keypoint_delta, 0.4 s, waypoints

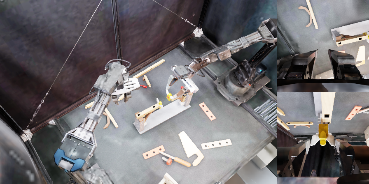R 154 1012 605, -65 65 -39, 52 1 -85, 48. L -70 937 518, 0 100 -1, 96 1 28, 23. Camera 1215, 0 86 52, 100 0 0

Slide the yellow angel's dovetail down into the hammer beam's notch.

R505509497520498461476498535 L501499499504501502495500500
